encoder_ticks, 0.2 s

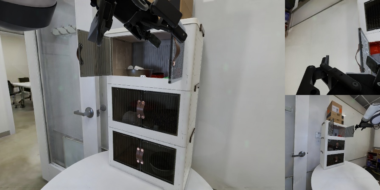R joints -36 -16 12 -128 -45 166 54, 602 -245 690, 68 -53 -50, 61 79 0, 89. Camera 240 -327 628, 90 38 -19, 40 -92 2
1643,1868,2184,592,1539,3939,2663,89

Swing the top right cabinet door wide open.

done
